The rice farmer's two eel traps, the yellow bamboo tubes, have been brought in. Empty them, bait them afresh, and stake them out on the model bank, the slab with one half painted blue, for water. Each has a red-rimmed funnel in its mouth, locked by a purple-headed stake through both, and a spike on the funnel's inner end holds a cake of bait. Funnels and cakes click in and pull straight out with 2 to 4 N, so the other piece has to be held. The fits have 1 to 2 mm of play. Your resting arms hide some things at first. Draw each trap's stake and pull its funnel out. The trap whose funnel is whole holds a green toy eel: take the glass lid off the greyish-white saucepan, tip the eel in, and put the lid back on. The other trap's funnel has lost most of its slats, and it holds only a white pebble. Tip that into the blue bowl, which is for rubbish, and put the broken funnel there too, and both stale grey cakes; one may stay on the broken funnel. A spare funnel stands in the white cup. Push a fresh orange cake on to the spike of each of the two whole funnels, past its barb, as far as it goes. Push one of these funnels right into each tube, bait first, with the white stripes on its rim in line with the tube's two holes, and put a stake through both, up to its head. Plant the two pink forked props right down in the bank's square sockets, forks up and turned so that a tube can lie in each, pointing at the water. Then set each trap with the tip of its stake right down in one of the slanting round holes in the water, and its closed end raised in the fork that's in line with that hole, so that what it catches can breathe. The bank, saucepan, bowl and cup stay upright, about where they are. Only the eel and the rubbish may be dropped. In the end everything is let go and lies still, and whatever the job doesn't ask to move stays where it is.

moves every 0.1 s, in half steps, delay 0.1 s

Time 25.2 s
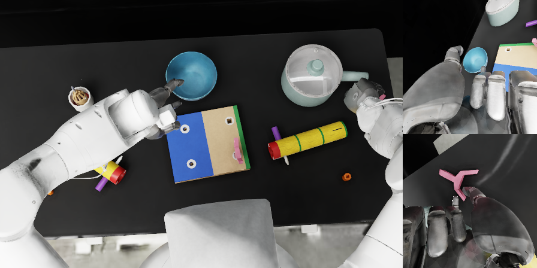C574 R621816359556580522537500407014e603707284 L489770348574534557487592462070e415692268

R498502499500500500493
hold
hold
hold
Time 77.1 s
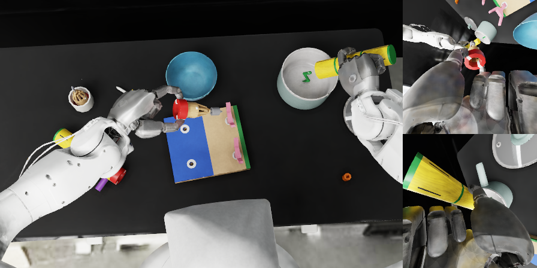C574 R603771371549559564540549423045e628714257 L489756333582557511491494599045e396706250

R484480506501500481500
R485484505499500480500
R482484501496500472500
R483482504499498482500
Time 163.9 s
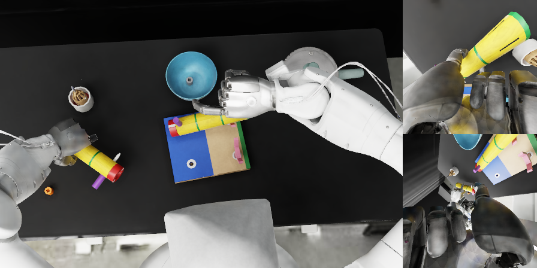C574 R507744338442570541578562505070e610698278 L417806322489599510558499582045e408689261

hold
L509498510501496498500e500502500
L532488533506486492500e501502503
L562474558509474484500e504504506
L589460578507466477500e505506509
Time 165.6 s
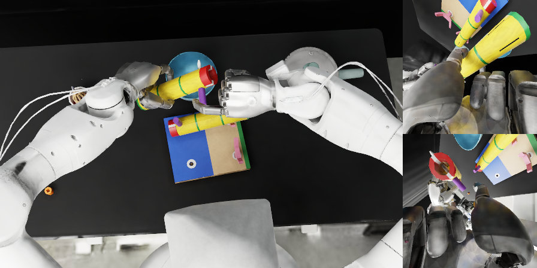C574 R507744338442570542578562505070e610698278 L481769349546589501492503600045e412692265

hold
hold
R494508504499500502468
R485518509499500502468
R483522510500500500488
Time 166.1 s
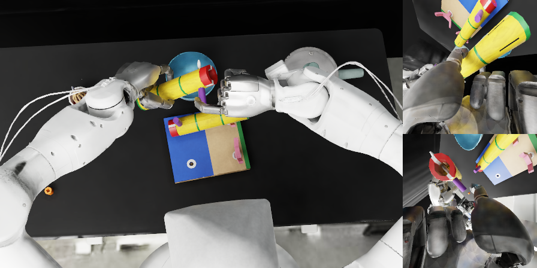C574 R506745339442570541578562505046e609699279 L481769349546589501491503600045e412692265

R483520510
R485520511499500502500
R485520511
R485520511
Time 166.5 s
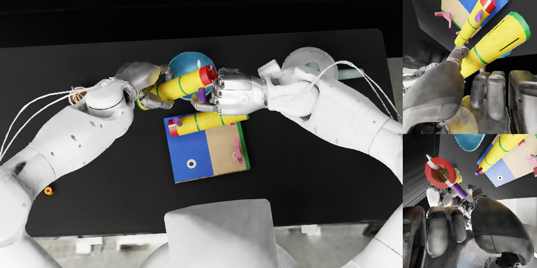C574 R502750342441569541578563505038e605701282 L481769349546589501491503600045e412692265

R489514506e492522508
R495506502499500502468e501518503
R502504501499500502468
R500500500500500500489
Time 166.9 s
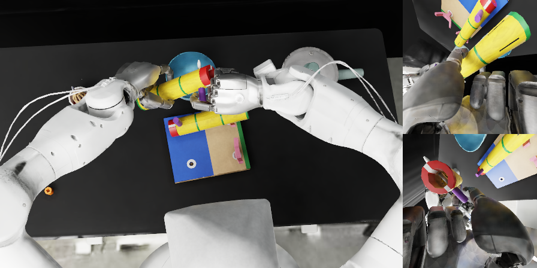C574 R501752342441569541577563505012e604704284 L481769350546589501491503600045e412692265

hold
hold
hold
R500498494 L500500506
R502498486 L499500513
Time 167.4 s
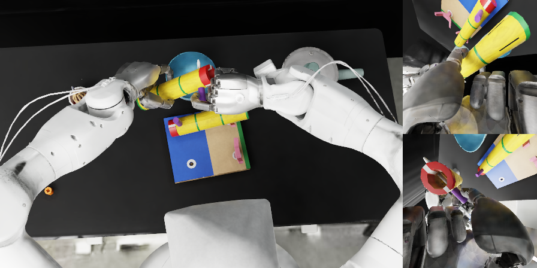C574 R501751342441569541577563505012e604703283 L481769350546589501491503600045e412693266

R502500484 L499500517
R502500486 L499502517
R502500486 L500500515
R503500488 L501500513
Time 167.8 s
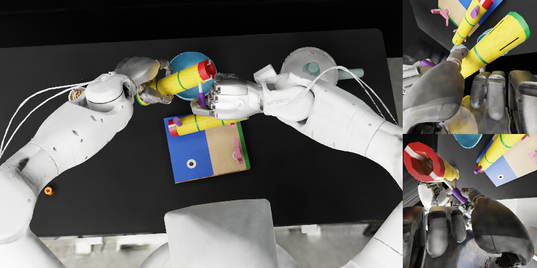C574 R501751338441569541577563505012e606703282 L481769353546589501491503600045e414693267

R504500491 L500500511
R502500490e511510494 L501500509
R501500492e509510495 L501500509
R503502493 L501500509
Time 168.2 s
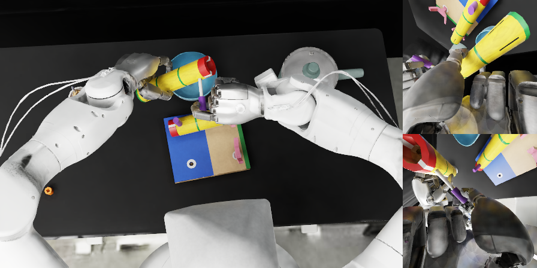C574 R501751336441569541577563505012e608704281 L480769356546589501491503600045e415694268

R503502493 L501500509
R502500494 L501500509
R500500494 L500500506
R500500494 L500498506
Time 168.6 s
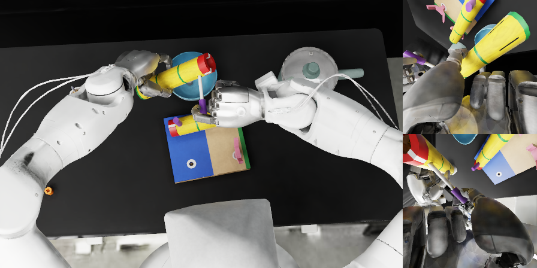C574 R501751334441569541577563505012e609704280 L480769357546589501491503600045e416694269

R502500494 L500498506
R502500494 L501500507
R502500494 L501500507
R502500494 L501500507
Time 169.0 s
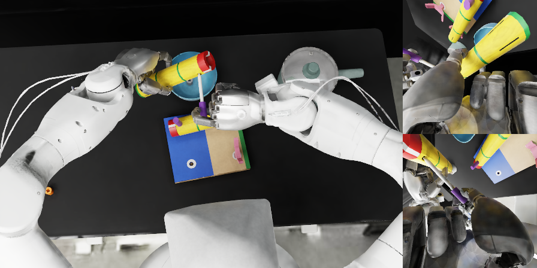C574 R502751333440569541577563505012e610704279 L480769359546589501491503600045e417695270

R502500494 L499500508
R502502494 L500500506
R502502496 L500498504
hold
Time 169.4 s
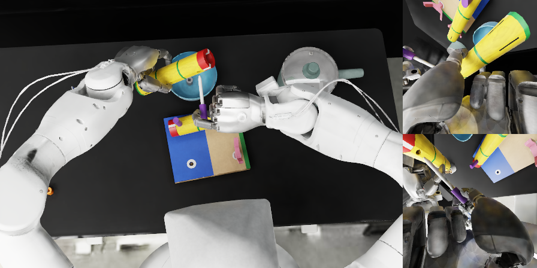C574 R502751332440569541577563505012e610704279 L480769360546589501491503600045e417695270

hold
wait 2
R503504503500502500500e503502499
R511514511494512500500e506506496
R524530521488524497500e512512492
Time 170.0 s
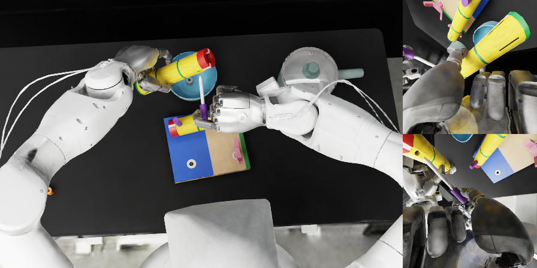C574 R503752333442570542578563501012e611705278 L480769360546589501491503600045e417695270

R538546529483534495500e518518488
R552562532477544493500e522524483
R569576533476550490500e524528479
R585588531475554487500e528528475
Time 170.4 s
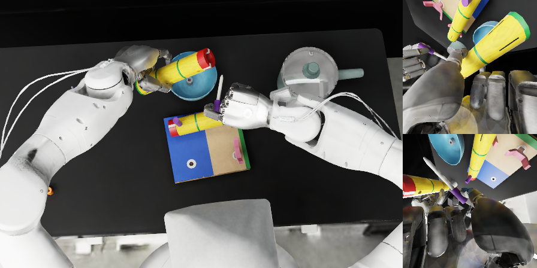C574 R514765340461579547576557468012e615709275 L480769360546589501491503600045e417695270

R599598522473560482500e527528472
R614602508472560478500e528528468
R624604493474558474500e528526464
R632600479475556470500e528524464
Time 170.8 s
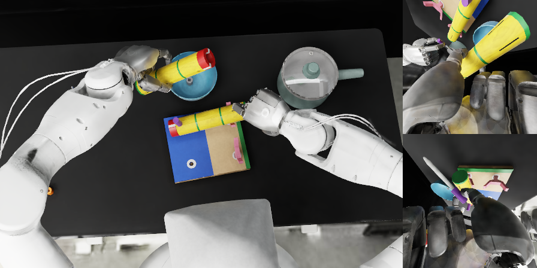C574 R538787342495591540560535428012e621715268 L480769360546589501491503600045e417695270

R632592464479552467500e526520463
R628580453481546466500e523518464
R619566448481540468500e520514467
R604552448484534472500e517510470
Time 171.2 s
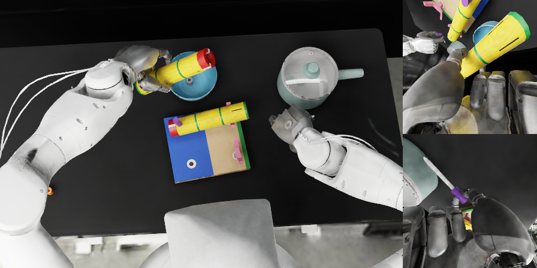C574 R566804333529593522536511407012e626719261 L480769360546589501491503600045e417695270

R585538453487526475500e513508475
R562526461491518481500e509506482
R536514476496510490500e505502489
R513506490e502502496
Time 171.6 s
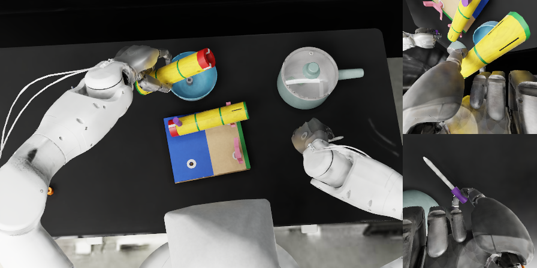C574 R579809325544589512524501403012e628720258 L480769360546589501491503600045e417695270

hold
hold
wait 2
R500512500
R500524500498498499500
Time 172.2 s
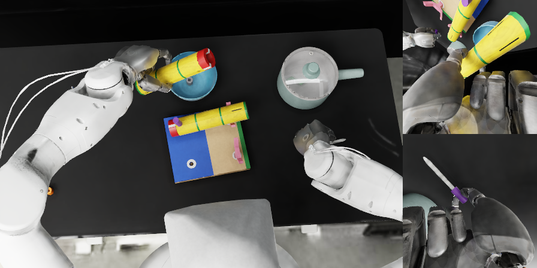C574 R580810325545589511523500403012e628721258 L480769360546589501491503600045e417695270

R498528499
R498526499
R498514499
R498510499
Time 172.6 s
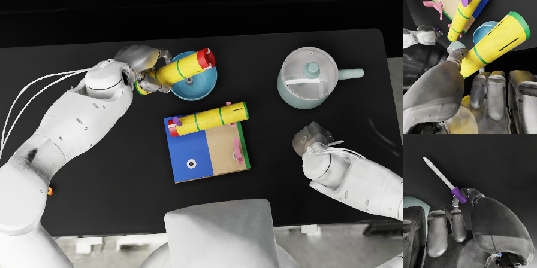C574 R580815325545589510524499403012e627722260 L480769360546589501491503600045e417695270

R499510502
R500506500500500500509
R500502500500500500509
R498500499500500500505
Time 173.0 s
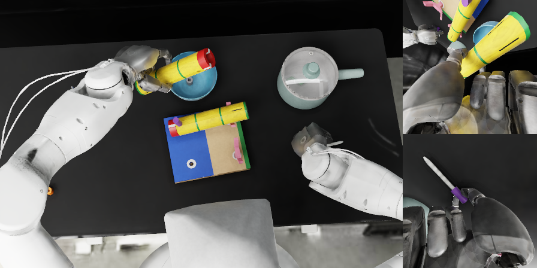C574 R580816325545589510524499403016e626722260 L480769360546589501491503600045e417695270

R498500499
hold
hold
R500488500
R500476500
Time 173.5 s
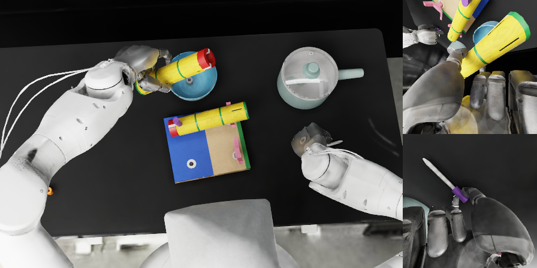C574 R579816324545589510524499403016e626722260 L480769360546589501491503600045e417695270

R501478503e509502484
R494482500500500500516e505506489
R487486495500500500516
R486480496500500500540
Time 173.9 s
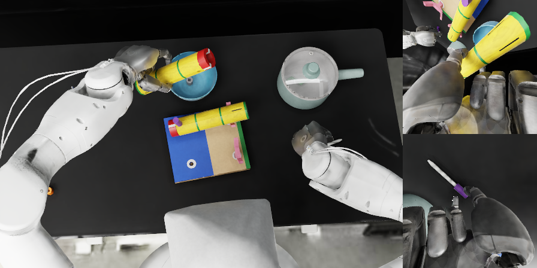C574 R579812324545589510524499403027e627722258 L480769360546589501491503600045e417695270

R490474498500500500534
R494476500500500500518
R497488501
hold
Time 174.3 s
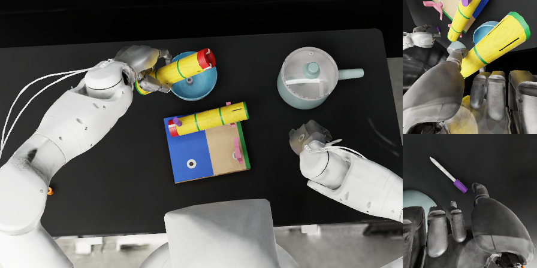C574 R577807324545589510524499403063e628721257 L480769360546589501491503600045e417695270

hold
hold
R495496507501502503500e499500502
R484488524499504508500e493502512
R464478546498506516500e486504524
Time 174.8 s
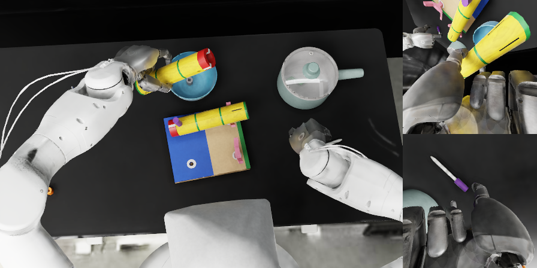C574 R575806326543590509522499402063e627721259 L480769360546589501491503600045e417695270

R443462565498510525500e478506537
R420446577496512535500e471506544
R399428586495512543500e464508550
R382410587494512552500e459510552
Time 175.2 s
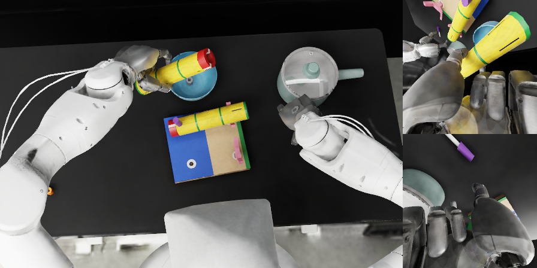C574 R563797340524597504514500401063e622722266 L480769360546589501491503600045e417695270

R369392582493510560500e455512551
R364374573492508566500e452512547
R368364562490506567500e451512545
R382360551490502567500e453512539
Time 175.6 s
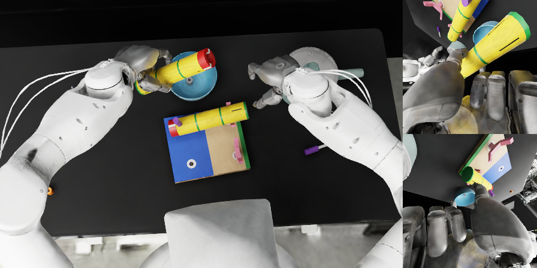C574 R532770358472596496506498400063e612725277 L480769360546589501491503600045e417695270

R400366539492500562500e457510532
R423382529491500553500e463508526
R447410519492500540500e473506519
R472448510496500524500e483504510
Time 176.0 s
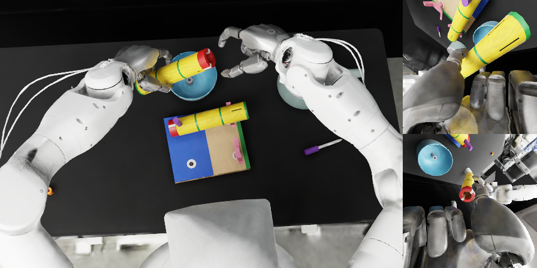C574 R515745364437577490508494400063e605727282 L480769360546589501491503600045e417695270

R490480504501500509500e494502504
hold
hold
hold
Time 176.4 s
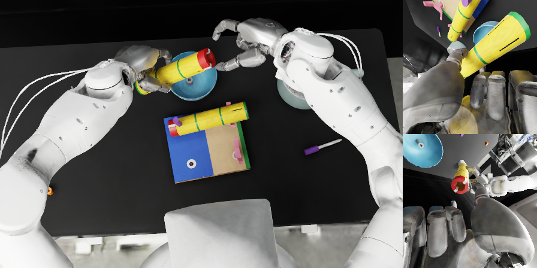C574 R514743365434575490508494400063e603727283 L480769360546589501491503600045e417695270

hold
R494510500500500500507
R486520498500500500507
R482524497
R482522497
R482522497
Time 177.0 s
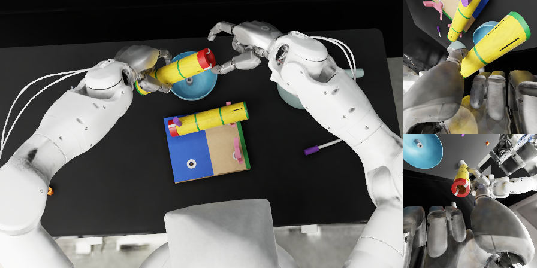C574 R511747365434575491508495400069e602728284 L480769360546589501491503600045e417695270

R480524496499500502500
R482524497
R490514498
R496504500500498500466
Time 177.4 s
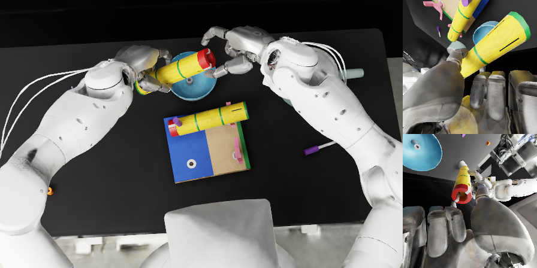C574 R507751364433574490508494400069e601730284 L480769360546589501491503600045e417695270

R500502500500500500466
R500500500500500500486
R500500500
hold
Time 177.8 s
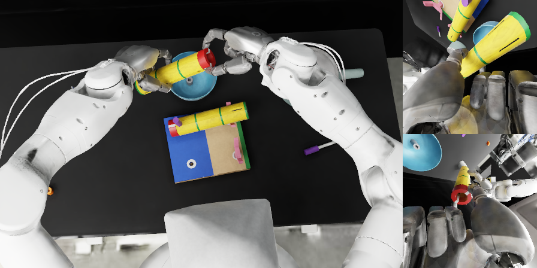C574 R507751364433574490508494401045e601730284 L480769360546589501491503600045e417695270

hold
R506496500500500500506 L496504500
R511492500 L490508498
R516488502 L481514499
R520486504 L479516498
R518486503 L479514498
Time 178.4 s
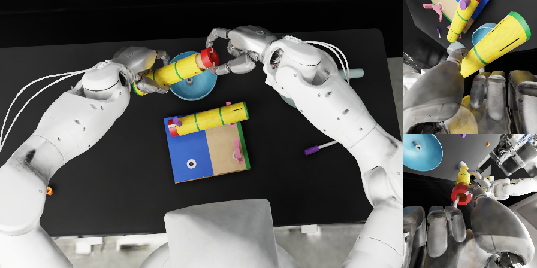C574 R510750364434574490508494401045e602730284 L478771360547588501492503600045e417696270

R514486502 L483512499
R514488502 L483512499
R513490501 L486510498
R509492499 L490508498
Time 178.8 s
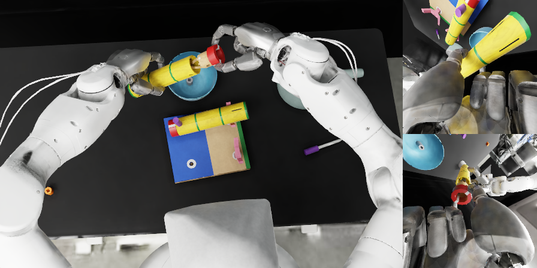C574 R513747365434574490508494401045e603729283 L474773360547588501492503600045e415697269

R509492499 L492506499
R508492501 L489506500
R508492501 L489508500
R508492501 L490508498
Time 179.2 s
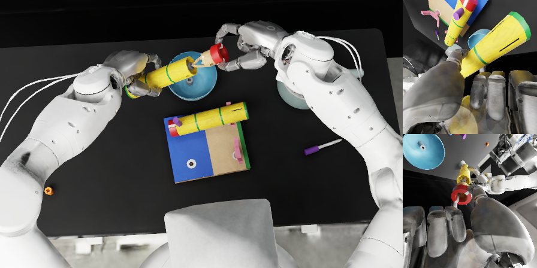C574 R515746365434574490508494401045e604728282 L472775359547588501492503600045e415698269

R506492500 L492506499
R506494500 L492504499
R506494500 L492504499
R504494500 L494506500
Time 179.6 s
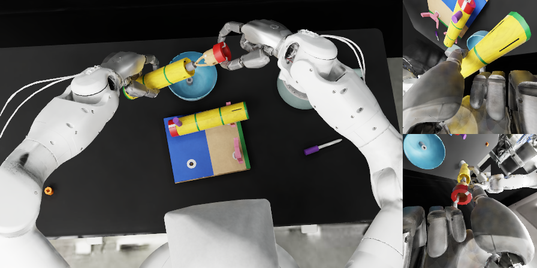C574 R516745365434574490508494401045e605728282 L471776359547588501492503600045e414698269

R504494500 L494506500
R506494500 L494504500
R506494500 L491504501
R506494500 L491506501
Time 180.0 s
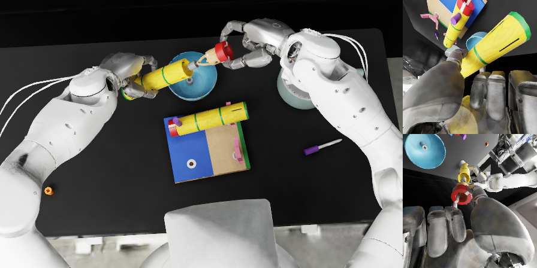C574 R517744365434574490508494401045e605727282 L470776359547588501492503600045e414699268

R504494500 L494506500
R504494500 L494504500
R506494500 L492504499
R504494500 L494504500
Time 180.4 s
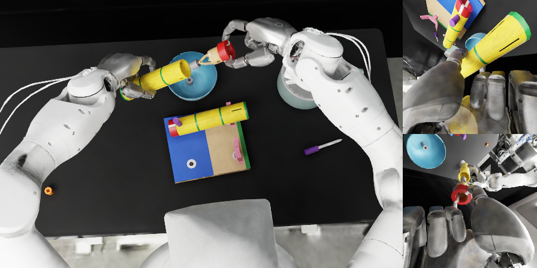C574 R519743365434574490508494401045e606727282 L468777359547588501492503600045e413699268

hold
hold
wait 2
R522514500502508486500e511486494
R568538502503522460500e534462481
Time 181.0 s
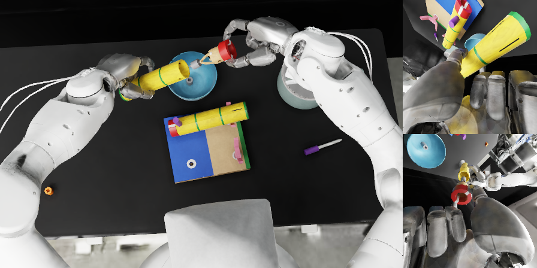C574 R520744365435576491507494400045e607726281 L468778359547589501491503600045e413699268

R585540503502526458500e538458477
R549516503502514479500e521478487
R510502502
hold
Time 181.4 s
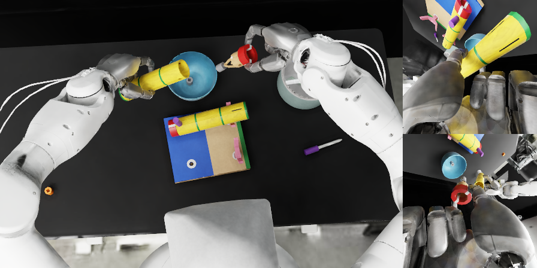C574 R532749365452587499494495400045e612720278 L468778359547589501491503600045e414699269

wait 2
L494518510502500512500e511502509
L477558536512502540500e543506533
L465584563526510569500e578512552
L473568582536518580500e600518557
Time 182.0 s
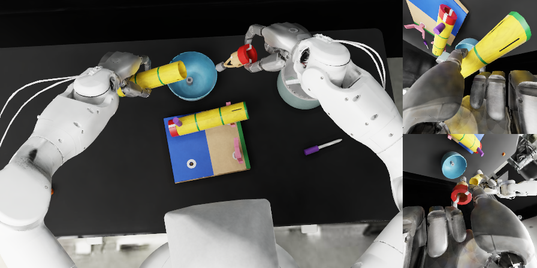C574 R532749365452587499494496400045e612720278 L462788367519598510495491599045e422701274

L494534582538522570500e596518546
L509508558529518545500e567512528
L511500522513508516500e528504510
L503500503
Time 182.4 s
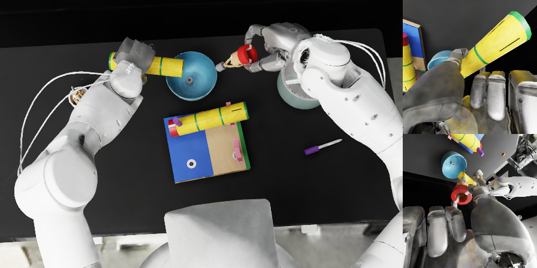C574 R532749365452587499494496400045e612720278 L461793379488595529513472595045e436703281

hold
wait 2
L502488501501500513500
L506480500502500527500
L513474501503500529500
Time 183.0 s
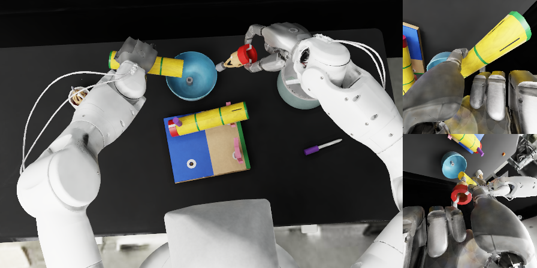C574 R532749365452587499494496400045e612720278 L460791379481594529514473595045e438702281

L512474498503500529500
L511474500505502530500
L511476500505502530500
L511476500503500529500
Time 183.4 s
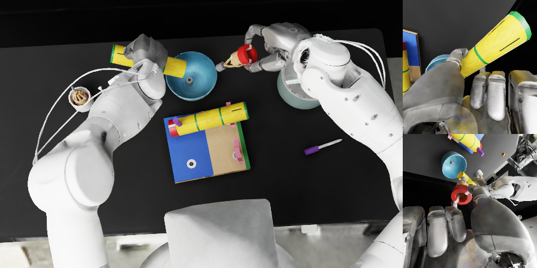C574 R532749365452587499494496400045e612720278 L462786379459585532521475594045e446696282

L511474500503500529500
L518478499504500532500e527498503
L522480498504500532500e526506504
L514492497501500518500
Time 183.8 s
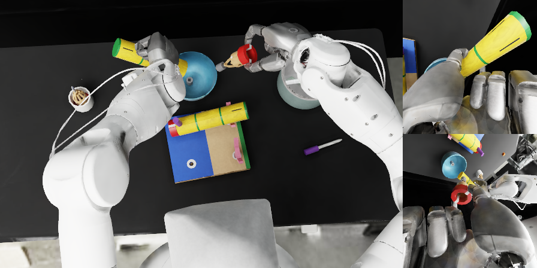C574 R532749365452587499494496400045e612720278 L465781378440573534526478594045e453695282

L513490499501500518500
L518484499504500528500
L516490498503502519500e507512503
L516490498503502519500e503516503
